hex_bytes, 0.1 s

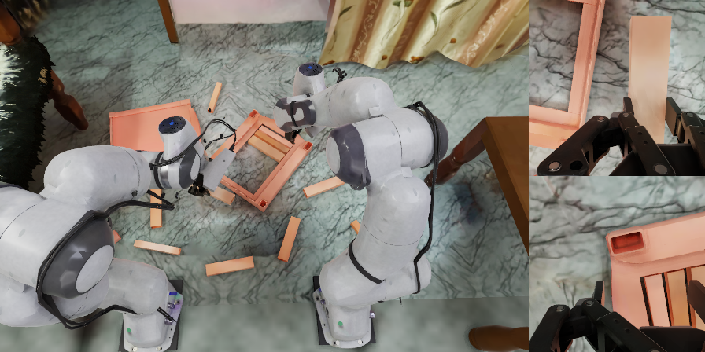R 152 1026 698, 3 100 0, -75 3 -67, 80. L -168 992 461, 15 99 -3, -42 3 -90, 35. Camera 1114, 1 89 46, 100 -2 0

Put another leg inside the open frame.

8557908018067FD83D17C81E77D80C7F77FB819FEE
